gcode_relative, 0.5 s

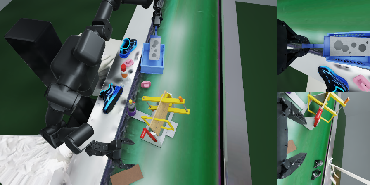R 379 -344 225, 80 20 -57, 26 -97 2, 108. L 287 763 219, -2 23 -97, -99 -15 -1, 18. Camera 441 -513 1197, -13 50 -86, 97 24 -1

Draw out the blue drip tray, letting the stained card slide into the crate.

T2 G91 G1 X-8.1 Y26.2 Z37.6 A12.1 B1.8 C-0.1 S0.0
